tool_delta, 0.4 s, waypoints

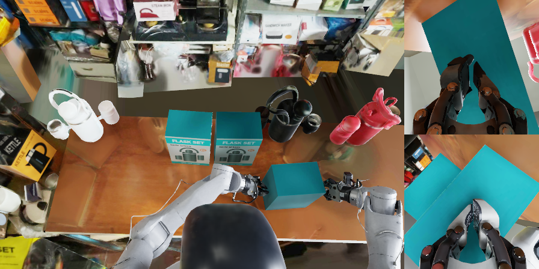R 472 1101 348, -66 60 45, 6 65 -76, 0. L 258 1102 335, 78 63 2, 23 -32 92, 0. Camera 1210, 0 88 47, 100 0 0

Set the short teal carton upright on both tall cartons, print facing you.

R468478486501497496500 L469509479498500504500
